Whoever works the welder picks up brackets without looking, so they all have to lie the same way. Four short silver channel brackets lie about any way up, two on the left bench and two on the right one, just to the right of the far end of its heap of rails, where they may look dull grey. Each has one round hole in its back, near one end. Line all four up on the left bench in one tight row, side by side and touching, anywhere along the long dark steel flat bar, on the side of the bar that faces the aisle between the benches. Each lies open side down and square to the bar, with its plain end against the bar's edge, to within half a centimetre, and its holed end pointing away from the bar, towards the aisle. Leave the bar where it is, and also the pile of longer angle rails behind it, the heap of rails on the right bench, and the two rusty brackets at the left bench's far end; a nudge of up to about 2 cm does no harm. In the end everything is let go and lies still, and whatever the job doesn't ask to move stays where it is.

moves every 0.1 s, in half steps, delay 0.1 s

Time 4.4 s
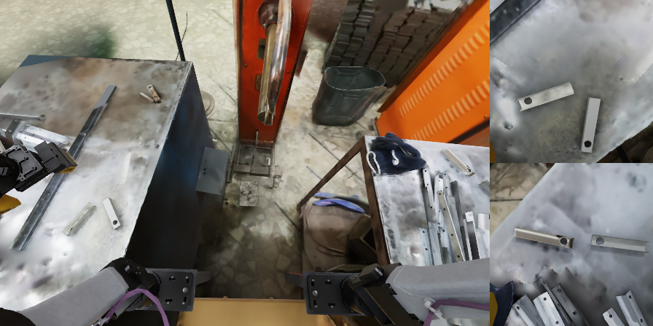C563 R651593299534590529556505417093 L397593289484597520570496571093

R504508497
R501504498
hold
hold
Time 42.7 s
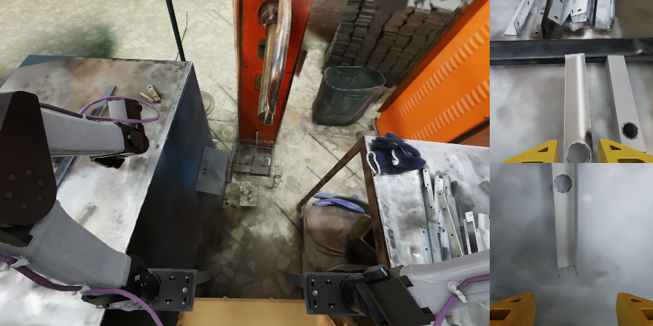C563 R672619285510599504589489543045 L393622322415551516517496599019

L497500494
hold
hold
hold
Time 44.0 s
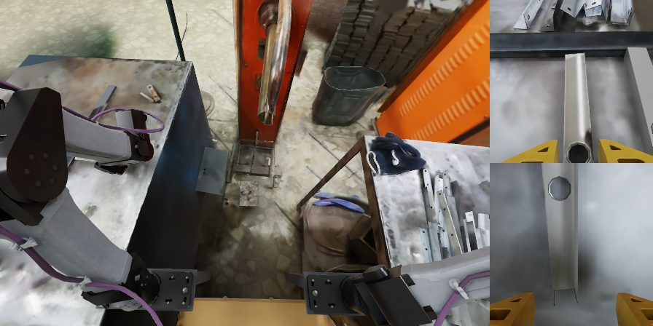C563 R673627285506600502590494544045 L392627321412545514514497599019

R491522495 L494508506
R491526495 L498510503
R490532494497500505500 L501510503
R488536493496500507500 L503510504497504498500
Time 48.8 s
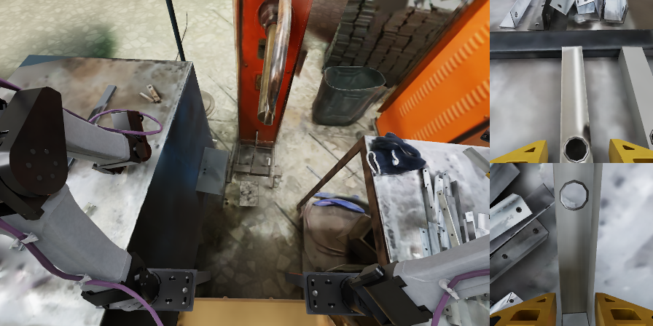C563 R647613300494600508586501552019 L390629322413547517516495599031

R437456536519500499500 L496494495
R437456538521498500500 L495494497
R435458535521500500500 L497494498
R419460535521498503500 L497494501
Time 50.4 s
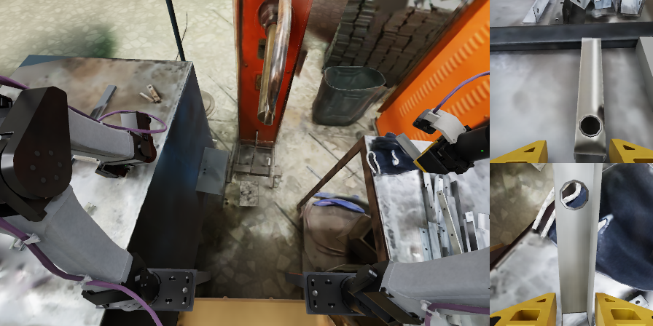C563 R601609306478596519579506561019 L394628318412546509512503599032

R430482507519498506500 L524426523515504502500
R432482508521498507500 L525436532516506493524
R428488506520498509500 L531450535512510482524
R410494501520496513500 L537456537512512475513
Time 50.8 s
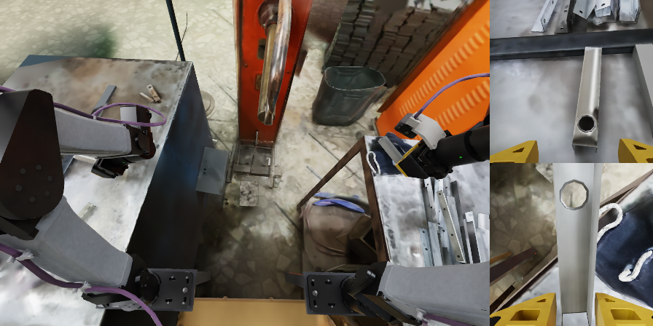C563 R590610304473594521576508564019 L396623318414550509513505599055

R433488506519496511500 L533458535513510480500
R433486518525498512500 L536466534513510477500
R428488526529496514500 L541474534510512474500
R407490528532494516500 L545476534510512469500
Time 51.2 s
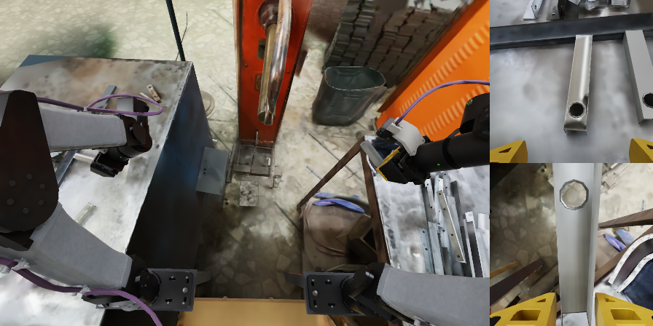C563 R579611304467591523573509567019 L399623319421560509516506599055

R428484526529496514500 L538472535514510476500
R431484530531496515500 L541470534515510474500
R426486530531494518500 L544472531513510473500
R411490528534492521500 L548472533513510468500
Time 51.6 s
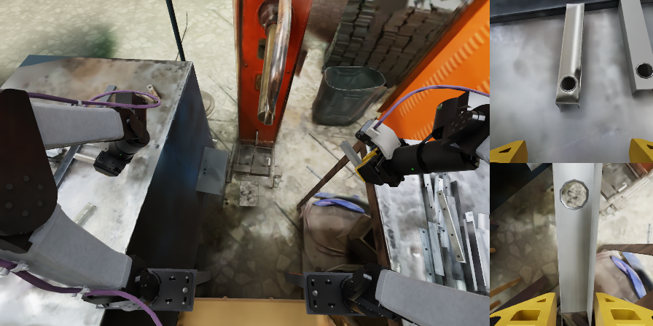C563 R567613305460587528570509571019 L402625320430571508519507598055

R426484525529494518500 L541468534515508477500
R429480529532494520500 L543468531515508474500
R425480532534492521500 L547468526514506471500
R408486526535488524500 L552466526514506467500
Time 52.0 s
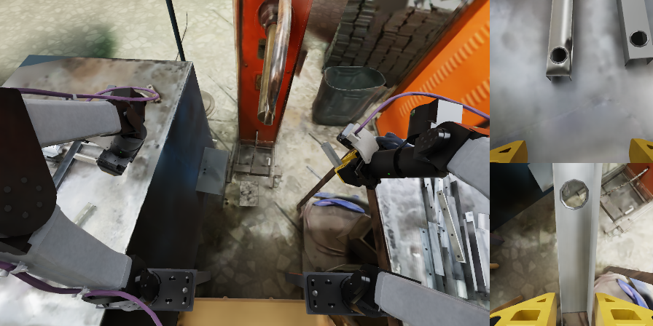C563 R555615306452582531565509575019 L406626320441580507521507598055

R426480525532490520500 L543464529516506475500
R427476528533490523500 L545464525515506474500
R422474530535490524500 L547464522512506470500
R407478524536484527500 L553462525512504466500
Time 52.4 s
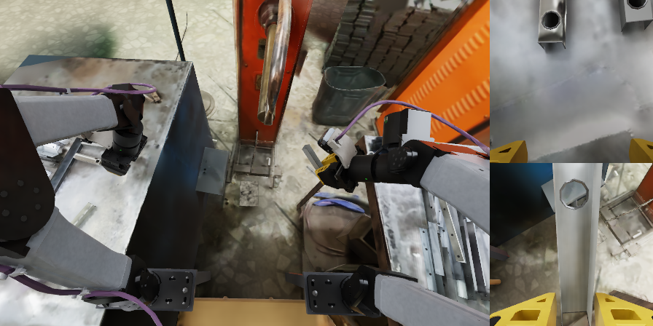C563 R544618306443575533559509580019 L411626319452588505522506597055

R426474523532488525500 L544462524515504474500
R428468526534490526500 L547460522513504473500
R421468527536488527500 L552460518512504470500
R401474521535482528500 L557456520512504466500
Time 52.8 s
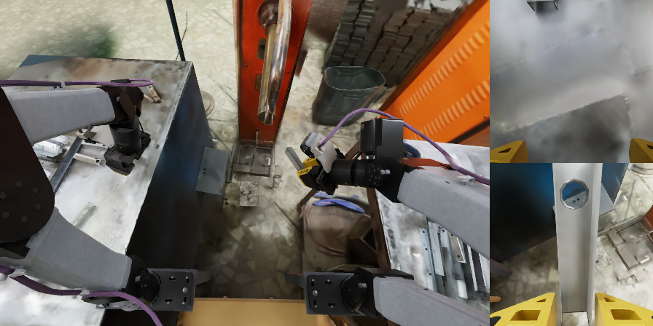C563 R532620306435568535553508584019 L417626319465594503523506597055

R423472519529486525500 L547458522515502474500
R426472523528488527500 L554458518514504471500
R421470522529486530500 L561456518511504467500
R408474517531484531500 L567452519511504463500
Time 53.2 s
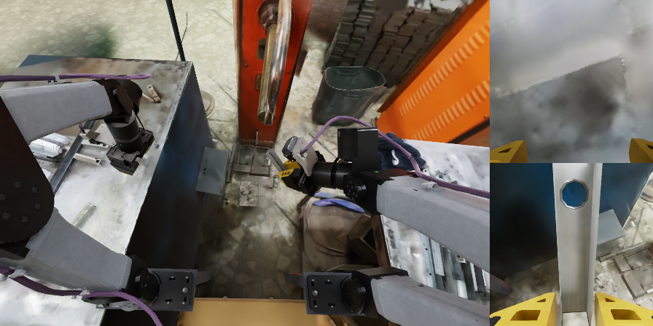C563 R521621307427560534546506589019 L422625318478598500524505597055

R398472514532482534500 L582446518510504457500
R398466519533484535500 L593448510508506452500
R425456524533488532500 L578454509508506461500
R436452524531492531500 L588452510507508458500
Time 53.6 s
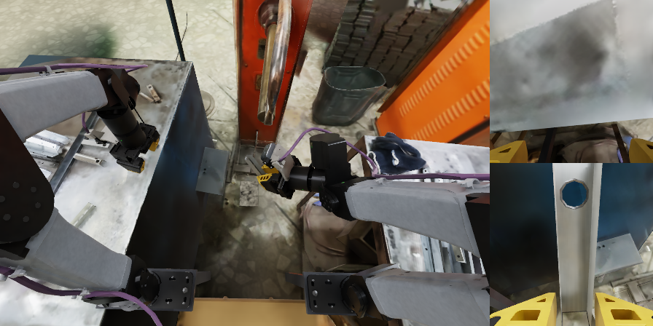C563 R506625306419551528536506593019 L430623318497600498524503597055

R444450522530492528500 L601446512508510456500
R451458514525492525500 L592448515510508462500
R466460508522494519500 L600446510507508458500
R481454510521496516500 L603444505503508454500
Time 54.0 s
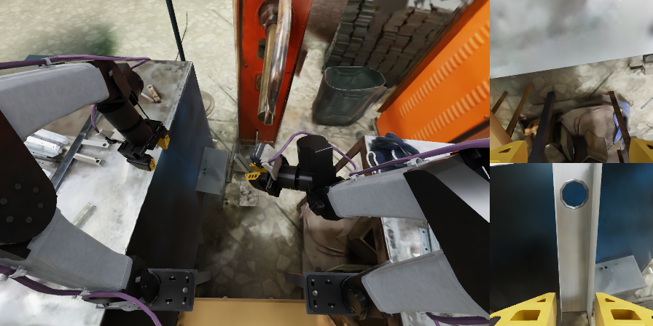C563 R500624308415543529534504594019 L440620318513599496526501597055

R486456508519498515500 L594444509504508459500
R488460505516498513500 L598442504504508456500
R489464503515498510500 L604442498498508453500
R491470500513496510500 L596446496499506456500
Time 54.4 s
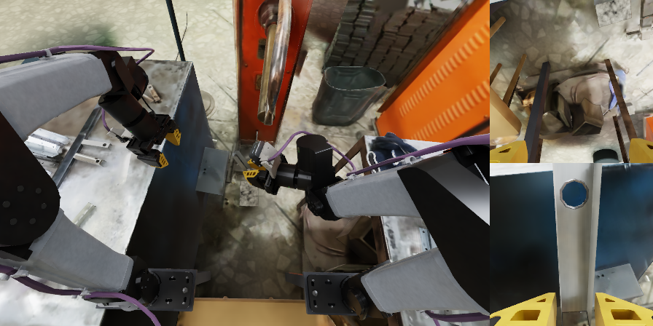C563 R500622309414540531535502594019 L451614318531595494528497596055

R493472501513496510500 L599442495497506455500
R495474502511498509500 L602440493495504451500
R495478504509498505500 L594442495495504456500
R496484503505498503500 L598436493494504453500
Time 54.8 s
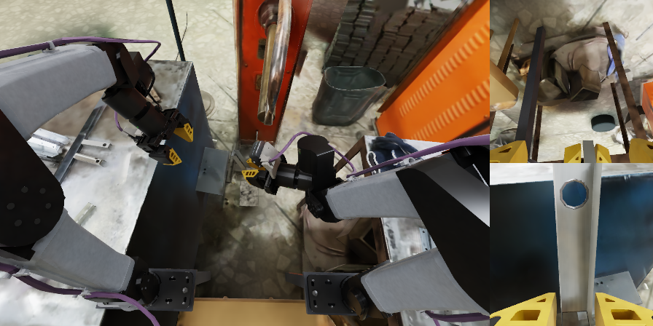C563 R499620309412537531534500594019 L462608317547588490528496596055

R497490501 L597432490492504452500
R499490502 L588436490495504456500
R498492503 L584440489496502459500
R498492503 L577444490495502463500
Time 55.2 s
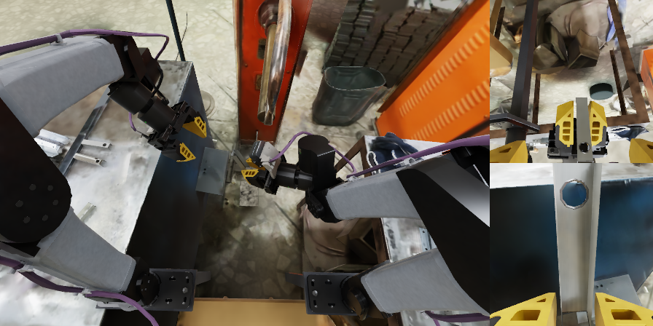C563 R499619309412536531533500594019 L471603315561578486528496596055

R500496504 L571448491496502466500
L563452494498502471500
L556466494499502477500
L549478495501502482500
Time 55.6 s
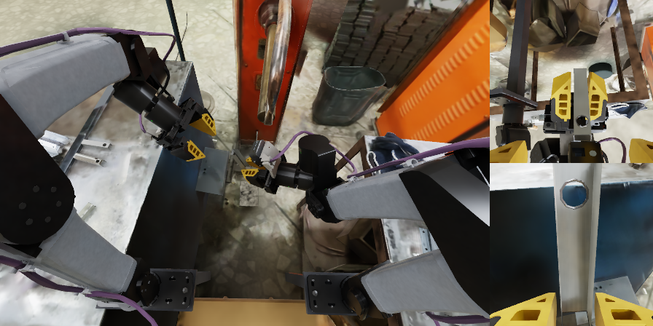C563 R499619309412536531533499594019 L477599314568572483527497596055

L545484497503502483500
L542490498503502486500
L542494498505502487500
L542500498505502487500
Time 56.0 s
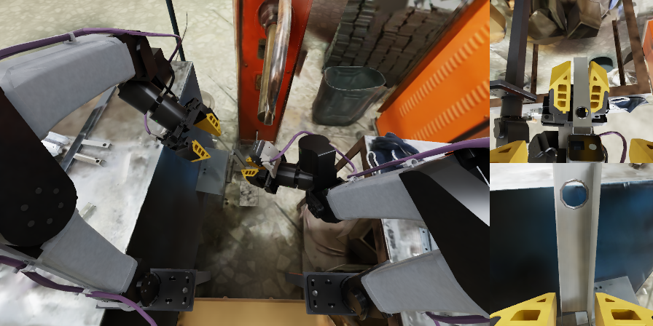C563 R498619309412535531533499594019 L480599313569570482527498596055

L539498499507502488500
L533492502508502486500
L530488503510502487500
L528486504510502487500
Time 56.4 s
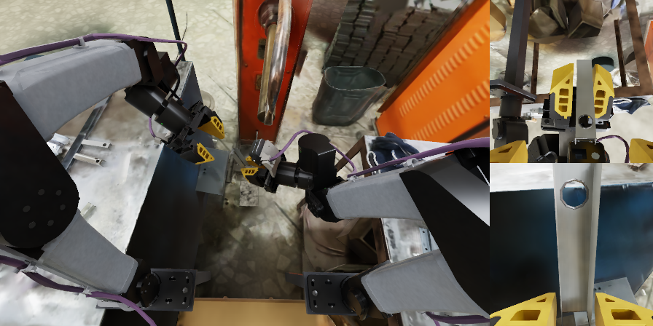C563 R498619309412535531533499594019 L481601313569570481527499596055

L527488501510502487500
L527486501510502487500
L522486501509502489500
L514482503507502492500
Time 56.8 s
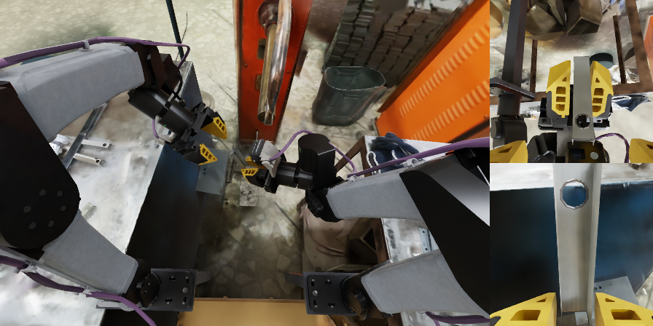C563 R498619309412536531533499594019 L484601313571568482527497596055

L508484502507500495500
L503486499
L500490500
L498496499
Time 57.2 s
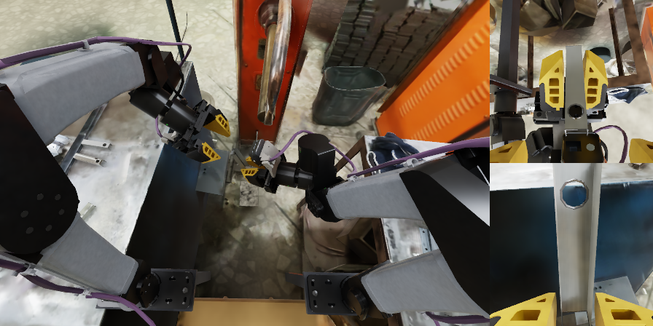C563 R498619309412536531533499594019 L485599313573566484527493596055

hold
L498504499
L498504499
L498504499
L498504499
L498504499
L498504499
L498504499
hold
L508512498
L516520495
L524526495
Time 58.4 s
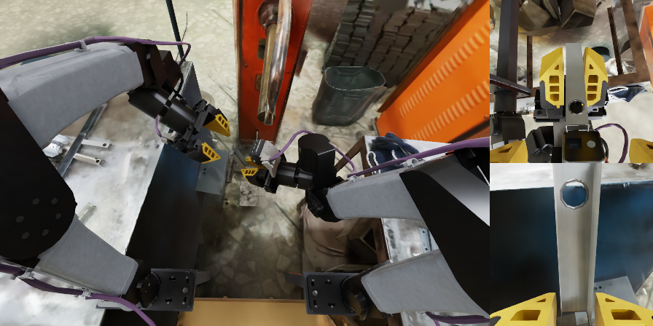C563 R498619309412536531533499594019 L486600312573566483527494596055

L525522500
L520514504
L517510507
L515508506
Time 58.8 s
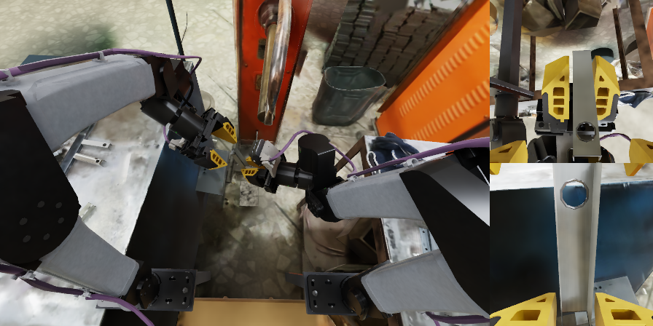C563 R498619309412536531533499594019 L489604311572566482528496596055

L515508506
L513504505
L513504505
L513504505
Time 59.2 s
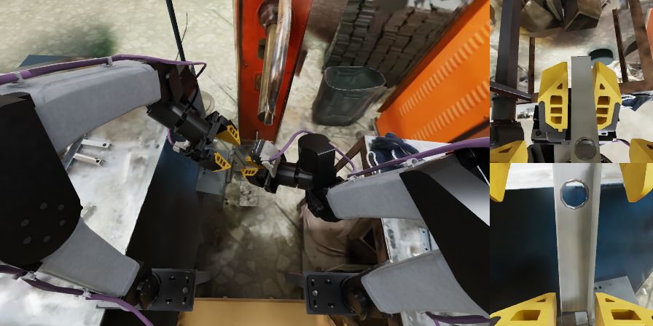C563 R498619309412536531533499594019 L491606310572567482528496596055

L513502505
L509498505
L506496506
L504496505
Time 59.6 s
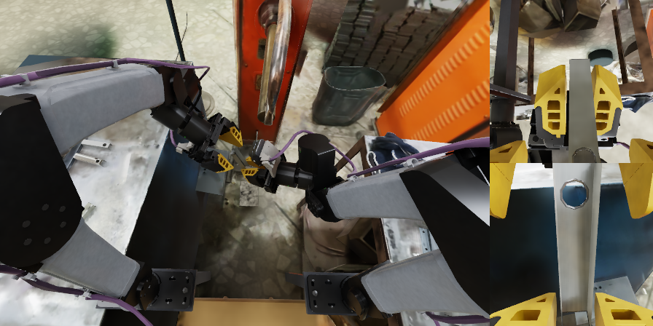C563 R498619309412536531533499594019 L492607310572567483527495596055

L504494505
L503494504503500499494
L503494504503500499494
L501494503503500499488
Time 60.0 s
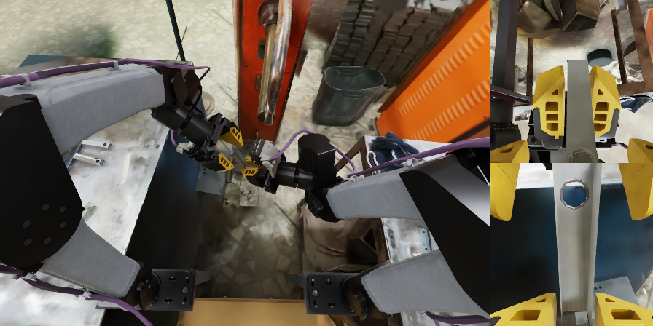C563 R498619309412536531533499594019 L492607311572567483527495596050

L501494503503500499488
L501494503503500499488
L501496503503500499488
L502498501502500501488
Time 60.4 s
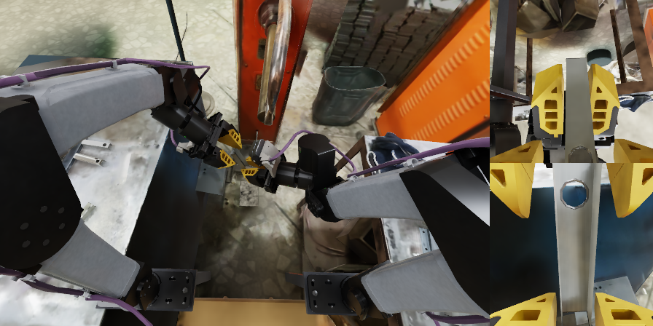C563 R498619309412536531533499594019 L492607311573567484527494596032

L502498501500500500488
L500500500500500500488
L499500502500500500488
L499500502500500500490
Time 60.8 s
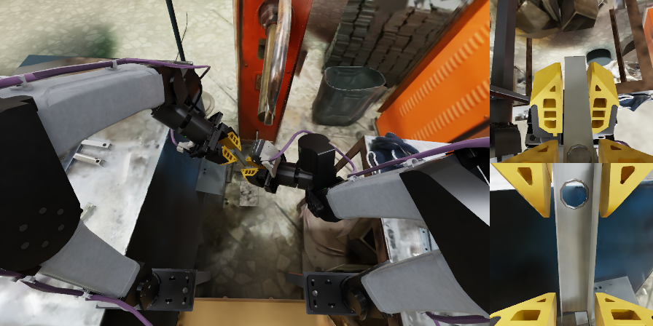C563 R498619309412536531533499594019 L492606311573567484527494596018

L499500502500500500494
L499500502500500500494
L499500502500500500494
L499500502500500500504
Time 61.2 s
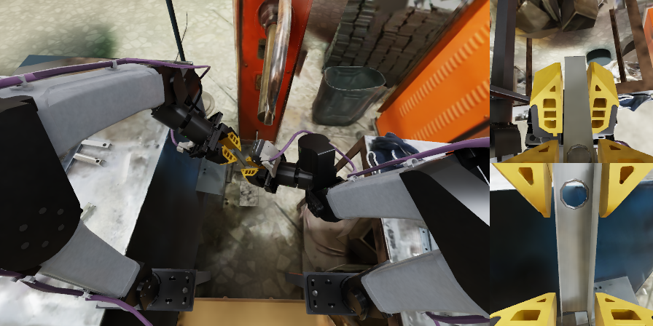C563 R498619309412536531533499594019 L492606311573567484527494596018

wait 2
R500500500500502500522
R500500500500502500522
R500500500500502500514
hold
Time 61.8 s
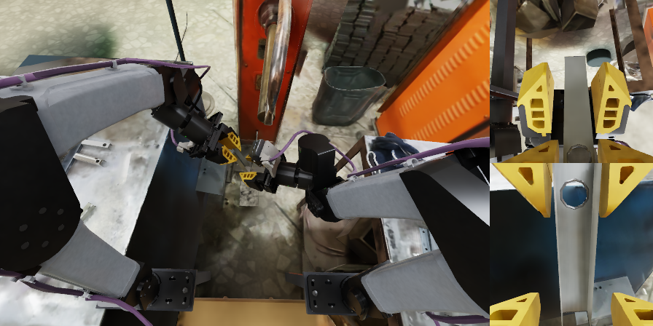C563 R498619309412536531533499594039 L492606311573567484527494596018

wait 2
R526490490
R553480479
R550478473510494494500 L482502495503498511500
R536492468517488486500 L464504491505498519500
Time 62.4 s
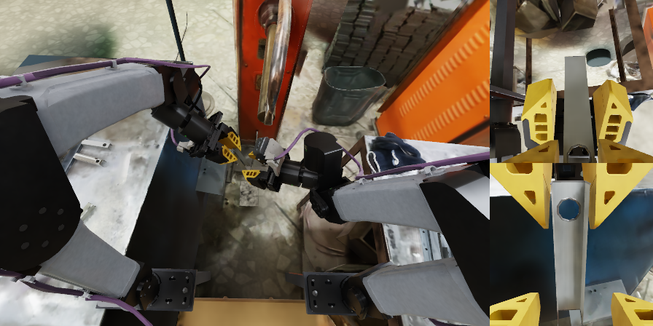C563 R503612310412532536535493593039 L492606311573567484527494596018

R491516467522480480500 L438506484511496534500
R463530472527478476500 L416506478514494544500
R440532480533478477500 L398510473514492553500
R429530492540482477500 L387520469512492557500
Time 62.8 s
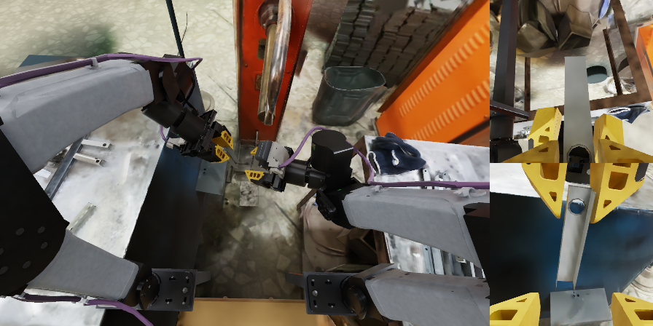C563 R498612305411534530523477594039 L484604311562578493526488596018

R453520510534492484500 L411526471504494546500
R449506517539496487500 L407528474504494546500
R441502515544496488500 L403524476505496549500
R447504514538496489500 L412522476503496543500
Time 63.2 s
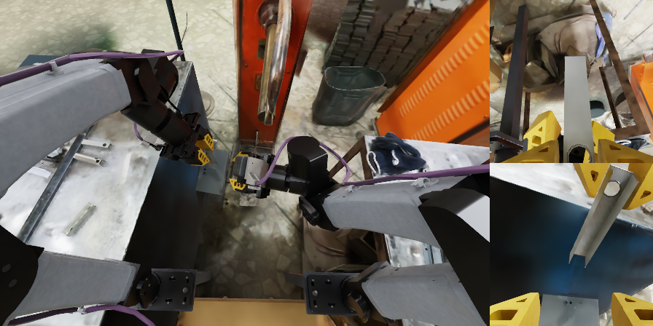C563 R489613304411535529514460591039 L473604310546589500524488596018

R439504507537496491509 L409516479505496544500
R435504510537498491509 L406518480503498543500
R429504509537498491505 L403518481503496545500
R421502502539498492500 L397516484503498548500
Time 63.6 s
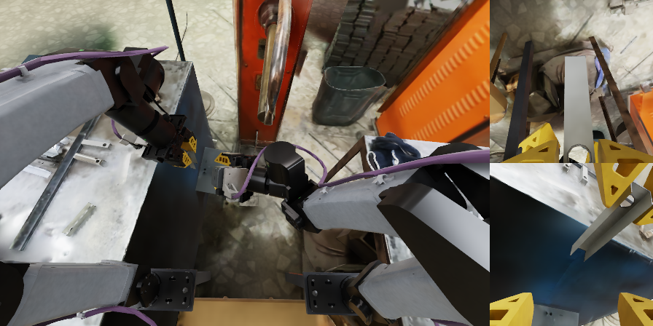C563 R476613301410533527505445584048 L462604309530595506523487596018

R423498503540500495500 L394516485503498548500
R425500504538502494500 L393516486502498547500
R434498504537502495500 L388516488501498548500
R444498506534502496500 L385518489501500551500
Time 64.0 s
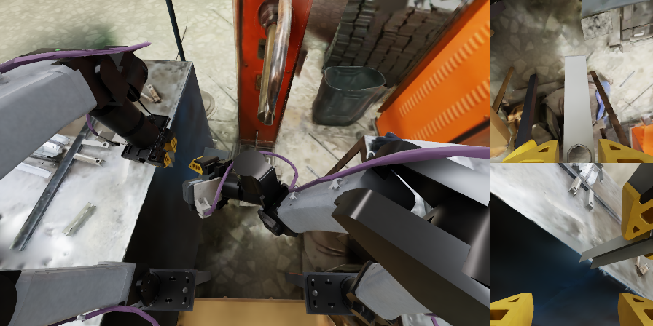C563 R463611298409530528500432573048 L449604310513599510523487597018

R456502505530502496500 L389518489500500550500
R463506505527502497500 L386518491503498552500
R469506503524502497500 L384518499505498553500
R475508504521502496500 L392518501507498550500
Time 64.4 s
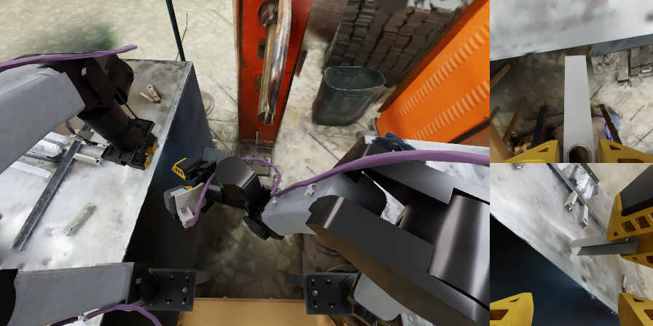C563 R456610296408526529498423564048 L435606309494599509523492597018

R483508509515504497500 L391516499509496553500
R491510511511504497500 L387516497512496557500
R497514514506506497500 L403510497509496549500
R499516511504504497500 L404512513512496552500
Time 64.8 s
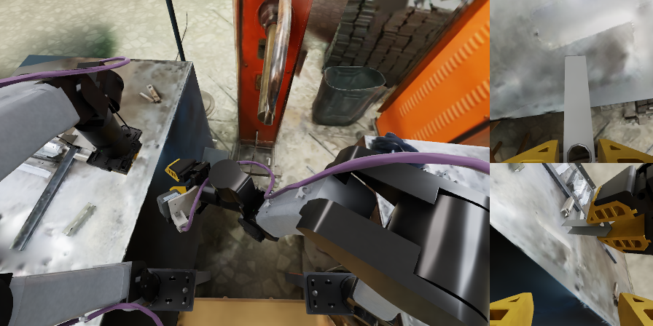C563 R454609296408525530498420560048 L423609307475596511522495597018

R499516511504504497500 L401518530516498557500
R499516511 L416518527513500551500
R500514509 L410518526513498555500
R501504507 L402518528513496560500
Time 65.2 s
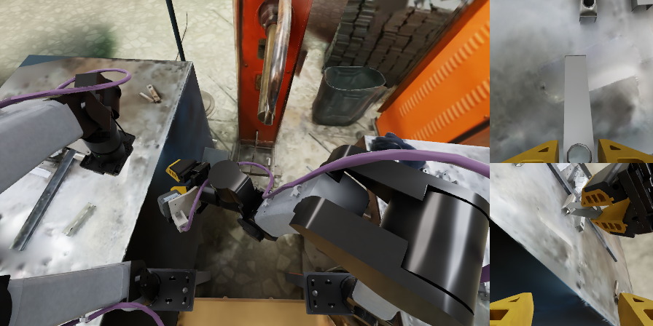C563 R454612297408526531497420559048 L414611310458589517524493597018

R500498504 L394524519511492566500
R498498503 L390522512509488569500
L395510503511486570500
L401500497513482571500
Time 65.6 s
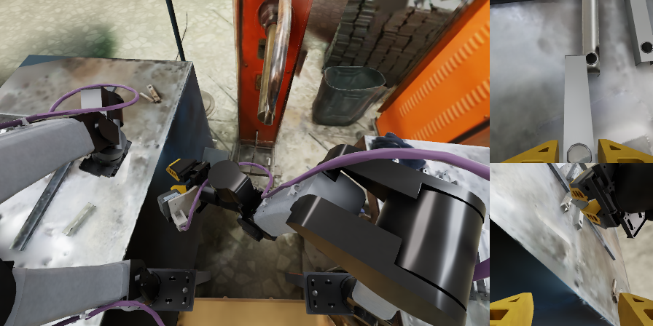C563 R454611298409525532498419558048 L403616312438576519524495597018

L422492496510484556500
L434490491509484551500
L442492486509484546500
L449500476504482541500
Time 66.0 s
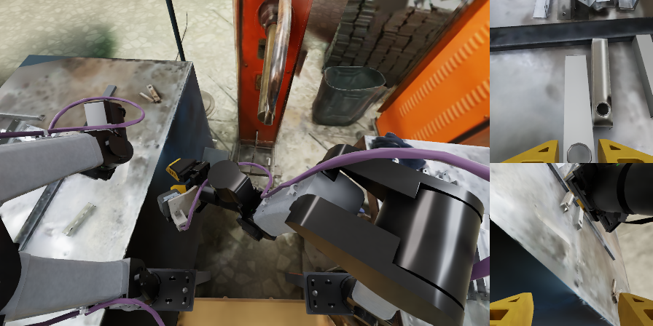C563 R454611298409525532498419558048 L396617312424561520521495598018

L458508477502484533500
L468504484504488525500
L474506485503490520500
L477510483502490517500
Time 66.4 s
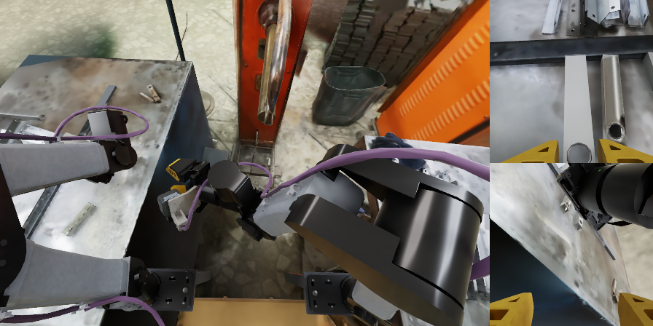C563 R454611298409525532498419558048 L393619311419555519519495598018

L480514482498490515500
L479518479498490515500
L480514478498490515500
L480508478498490515500
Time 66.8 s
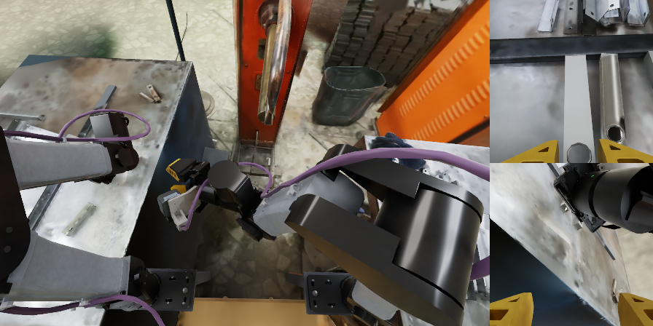C563 R454611298409525532498419558048 L392622312419555519519495598018

L482502479498490515500
L482500479497490514500
L483500477497490514500
L484500475497490514500
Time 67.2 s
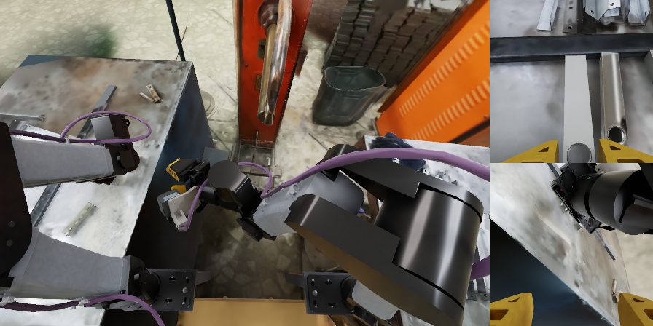C563 R454611298409525532498419558048 L392622312418554519519494598018

L487500479496492511500
L490496485498494508500
L494494494501496507500
L497496496
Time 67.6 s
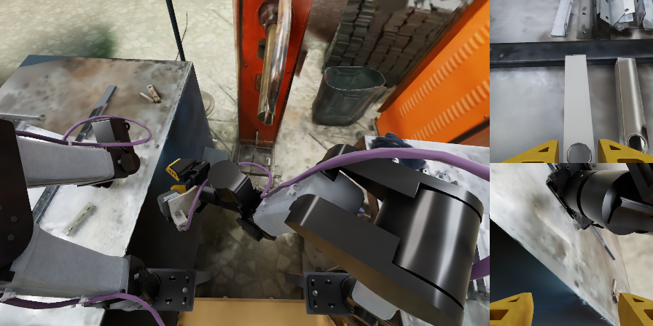C563 R454611298409525532498419558048 L390622309415550515516496599018

hold
hold
hold
L502504501
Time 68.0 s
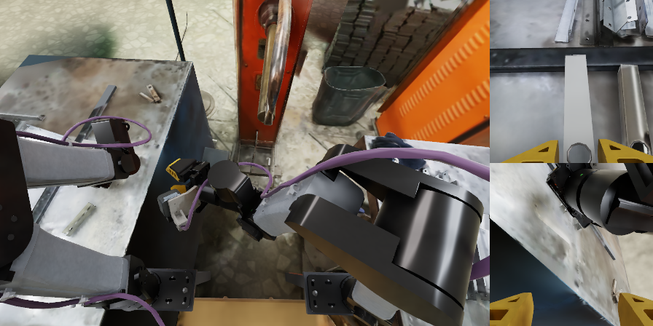C563 R454611298409525532498419558048 L390622309414549515515497599018

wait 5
L501510503
L499518502
L499524502
L498524503
L497516505
